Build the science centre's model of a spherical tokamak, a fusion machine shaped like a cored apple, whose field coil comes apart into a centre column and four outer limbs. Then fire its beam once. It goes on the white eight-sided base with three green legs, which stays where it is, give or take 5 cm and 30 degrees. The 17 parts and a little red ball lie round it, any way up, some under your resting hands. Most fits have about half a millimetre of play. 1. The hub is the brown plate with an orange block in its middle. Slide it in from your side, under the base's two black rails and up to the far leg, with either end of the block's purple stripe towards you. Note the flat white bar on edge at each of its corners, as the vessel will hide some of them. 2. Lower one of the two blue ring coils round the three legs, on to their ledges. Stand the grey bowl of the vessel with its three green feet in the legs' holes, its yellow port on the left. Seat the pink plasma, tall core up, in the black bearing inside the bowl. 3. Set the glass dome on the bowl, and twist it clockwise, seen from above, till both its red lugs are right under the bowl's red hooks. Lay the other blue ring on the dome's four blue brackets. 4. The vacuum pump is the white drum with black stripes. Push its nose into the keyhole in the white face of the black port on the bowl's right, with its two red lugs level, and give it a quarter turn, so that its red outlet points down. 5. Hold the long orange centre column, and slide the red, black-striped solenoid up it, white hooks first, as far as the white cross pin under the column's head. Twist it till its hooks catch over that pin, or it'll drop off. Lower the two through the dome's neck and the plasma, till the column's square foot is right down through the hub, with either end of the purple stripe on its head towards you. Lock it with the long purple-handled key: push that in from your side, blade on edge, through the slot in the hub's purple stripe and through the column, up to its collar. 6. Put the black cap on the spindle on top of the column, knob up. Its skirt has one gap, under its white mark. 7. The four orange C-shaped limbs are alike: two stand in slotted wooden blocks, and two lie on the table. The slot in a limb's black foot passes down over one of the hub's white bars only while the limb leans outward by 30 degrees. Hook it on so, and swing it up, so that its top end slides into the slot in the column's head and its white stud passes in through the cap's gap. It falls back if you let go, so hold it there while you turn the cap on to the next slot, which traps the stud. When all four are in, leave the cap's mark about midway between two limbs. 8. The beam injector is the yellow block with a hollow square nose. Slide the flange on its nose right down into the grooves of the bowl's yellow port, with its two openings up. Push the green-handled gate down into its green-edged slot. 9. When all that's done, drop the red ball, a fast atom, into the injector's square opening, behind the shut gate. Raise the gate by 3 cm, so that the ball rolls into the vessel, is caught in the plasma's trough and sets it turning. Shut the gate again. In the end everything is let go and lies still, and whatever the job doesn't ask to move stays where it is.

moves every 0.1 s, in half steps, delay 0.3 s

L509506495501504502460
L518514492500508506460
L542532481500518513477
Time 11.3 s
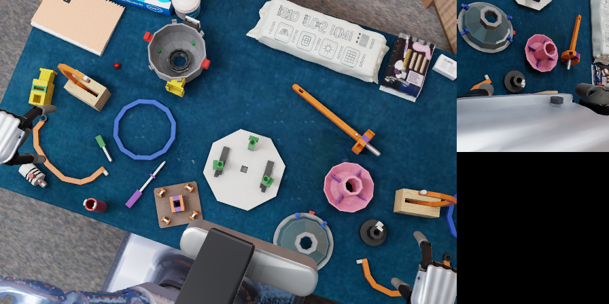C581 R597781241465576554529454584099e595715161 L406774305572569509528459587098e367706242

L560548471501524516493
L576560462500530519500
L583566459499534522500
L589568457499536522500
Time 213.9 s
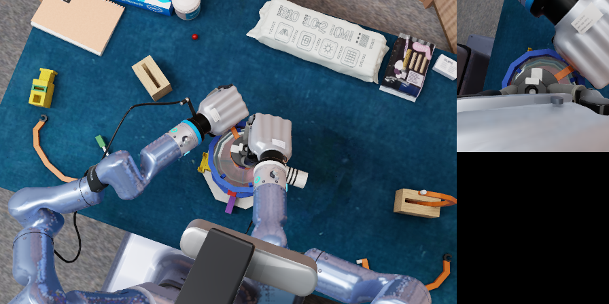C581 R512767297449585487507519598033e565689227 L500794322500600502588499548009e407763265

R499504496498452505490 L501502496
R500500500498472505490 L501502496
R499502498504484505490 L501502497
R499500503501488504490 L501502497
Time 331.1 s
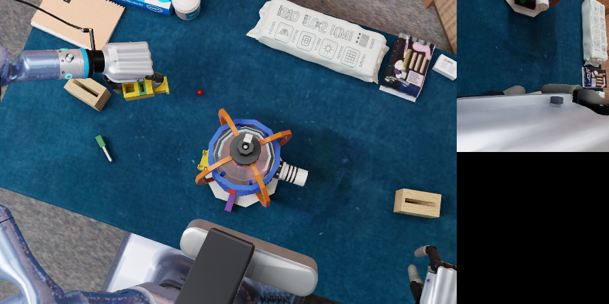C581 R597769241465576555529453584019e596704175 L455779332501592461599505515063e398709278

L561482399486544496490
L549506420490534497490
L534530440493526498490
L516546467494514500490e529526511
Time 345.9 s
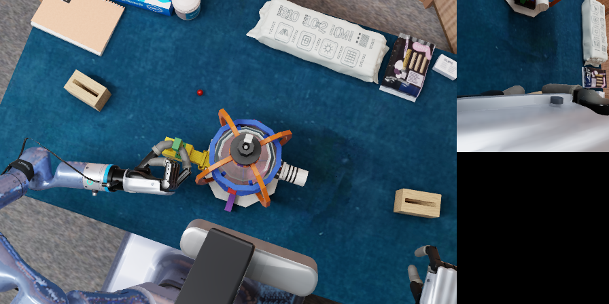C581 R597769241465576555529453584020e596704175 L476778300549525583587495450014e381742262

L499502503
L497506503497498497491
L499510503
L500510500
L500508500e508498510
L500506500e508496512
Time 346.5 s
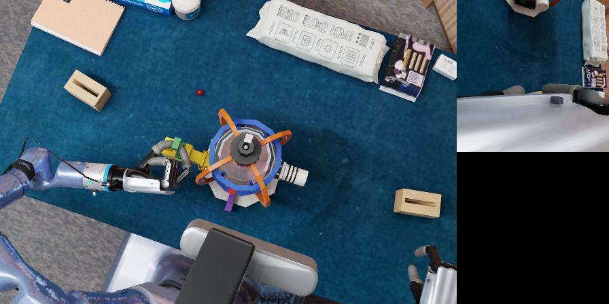C581 R597769241465576555529453584020e596704175 L476779300549526583587493451014e382743262

L499508496
L497504497
L499502498
L501502502
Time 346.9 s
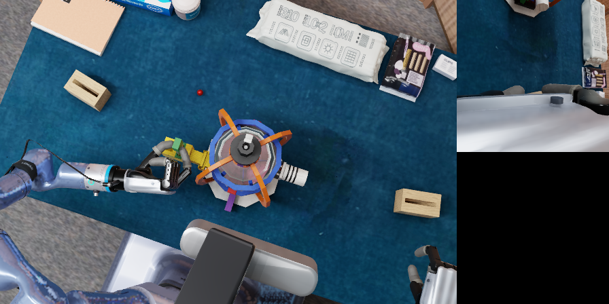C581 R597769241465576555529453584020e596704175 L476781300549526583587493451014e383744263

L503502503
L504502505
L501502502
L497502499
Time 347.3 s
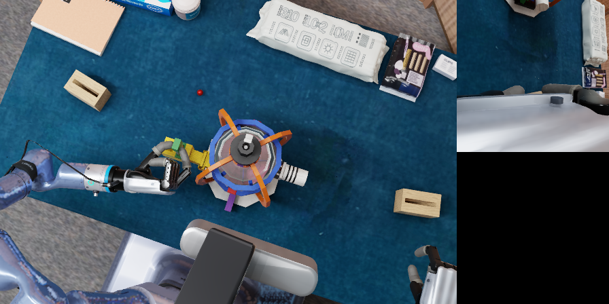C581 R597769241465576555529453584020e596704175 L476781300549526583587493451014e383744263

L499502498
L501502496
L500504500
L499504503
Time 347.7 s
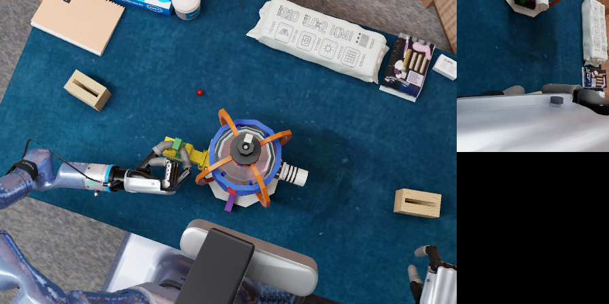C581 R597769241465576555529453584020e596704175 L476782300549526583587493451014e384745263

L501504502
L500504500
hold
hold
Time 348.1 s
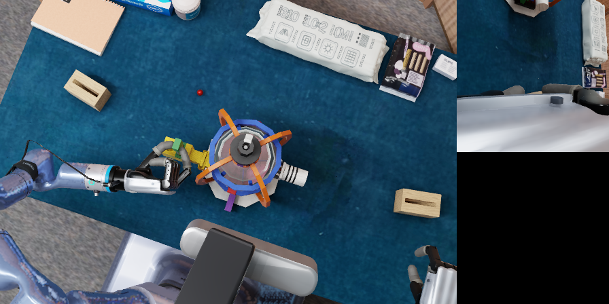C581 R597769241465576555529453584020e596704175 L476782300549526583587493451014e384745263

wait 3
L500502500503500501491
L500508500
L500514500
L500522500
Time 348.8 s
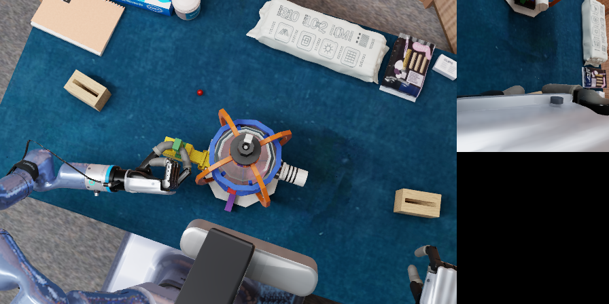C581 R597769241465576555529453584020e596704175 L476783300549526583587493451014e384746263

L500522500
L500520500
L500510500
L500510500
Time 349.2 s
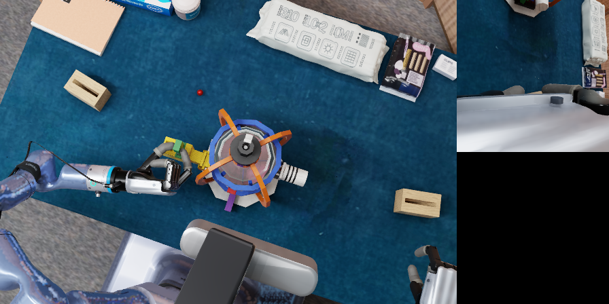C581 R597769241465576555529453584021e596704175 L476786300549525583587494451014e386748263

L500512500
L500514500
L500512500
L500510500e509502508
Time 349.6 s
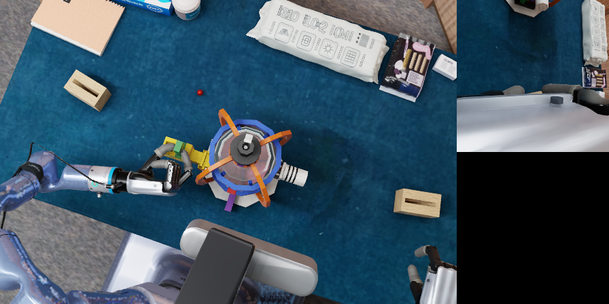C581 R597769241465576555529453584021e596704175 L476789300549525583587494451014e387750263

L500508500e509500508
L500506500
hold
hold
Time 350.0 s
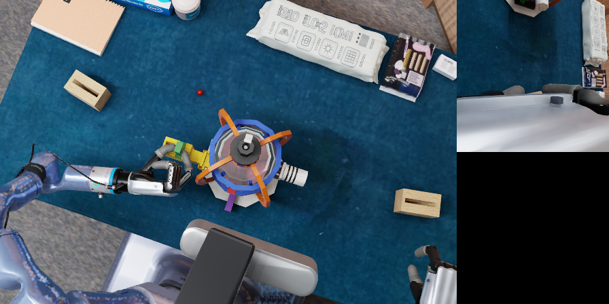C581 R597769241465576555529453584021e596704175 L476791300549525583587494451014e389752263

hold
L500502500501500502521
L500502500501500502521
L500502500500500500511
hold
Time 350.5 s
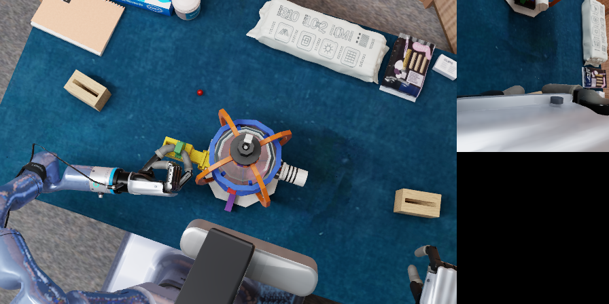C581 R597769241465576555529453584021e596704175 L476791300549525583587494451014e389752263

hold
hold
hold
L497496492
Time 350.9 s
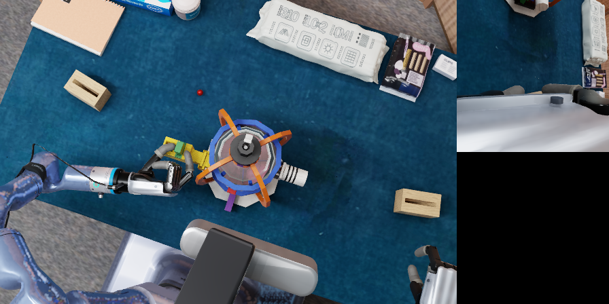C581 R597769241465576555529453584021e596704175 L476791300549525584587494451023e389752263

L494494487
L482492472
L474488460
L487454492480488503500
L505420532463478502500
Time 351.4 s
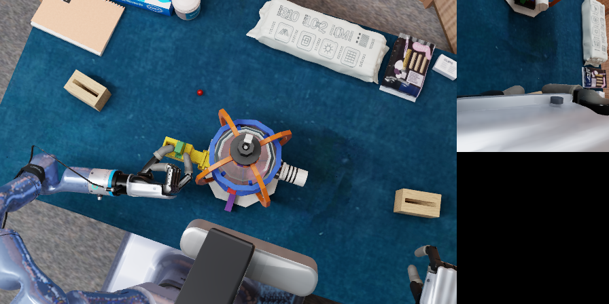C581 R597769241465576555529453584021e596704175 L475790298549524584587494451023e387750263

L517402549460476499500
L521410550460478499500
L522436554460478501500
L522458554461478503500
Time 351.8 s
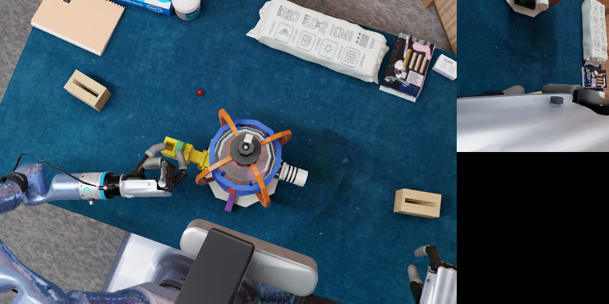C581 R597769241465576555529453584021e596704175 L472780300539541583592488462023e378737260

L521486554461476503500
L521502554461476503500
L519524555459478503500
L517534557461478503500
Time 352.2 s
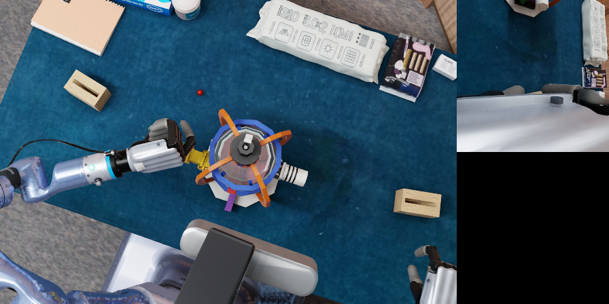C581 R597769241465576555529453584021e596704175 L476769313524565572597481485023e376723262

L518554559461476503500
L519566561461476503500
L516584558463478502500e547532539
L513594557467478503500e555536538
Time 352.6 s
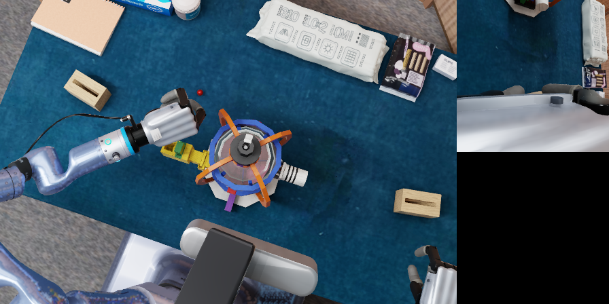C581 R597769241465576555529453584021e596704175 L479778326511587548598482511023e382723267

L506610549470482504500
L503614541472484505500
L500614544477484506500
L502612542476484504500
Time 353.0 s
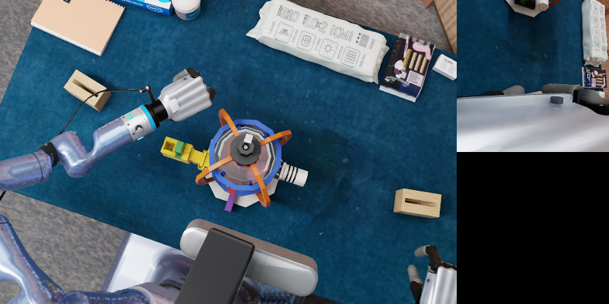C581 R597769241465576555529453584021e596704175 L483794335506596527595487528023e390730273

L497600541481486506500
L495588540483488506500
L496560531491492505500
L493536523498496507500
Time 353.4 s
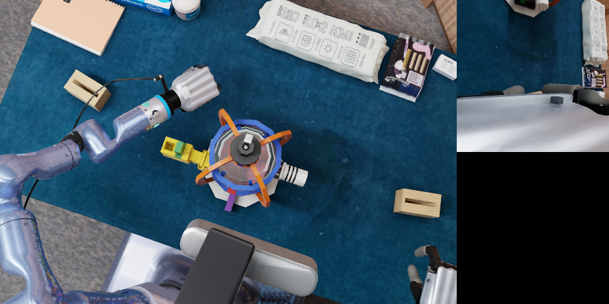C581 R597769241465576555529453584021e596704175 L485817342503600507591495540023e403739278

L496516512
L496506506
hold
hold
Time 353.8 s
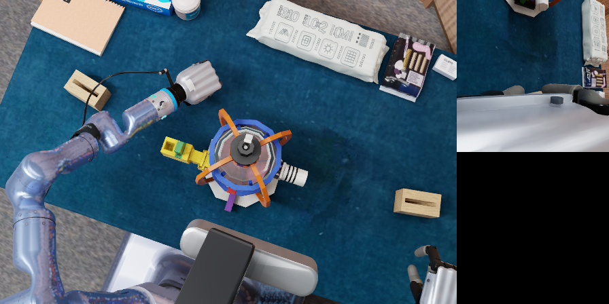C581 R597769241465576555529453584021e596704175 L485828347500600500589500545023e414743280

hold
L500516500500500500506
L500526500500500500506
L498528501501500502505
L497520503
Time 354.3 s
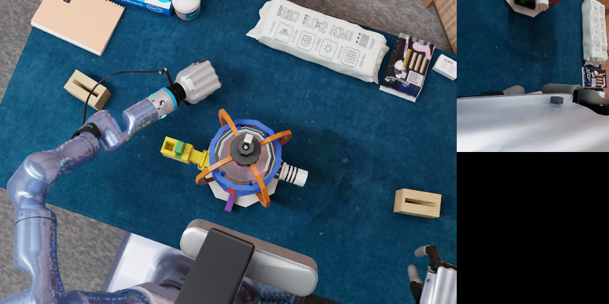C581 R597769241465576555529453584021e596704175 L485828347500600500589500545024e415744280

L497516503
L499510503
L499510503
L498512501
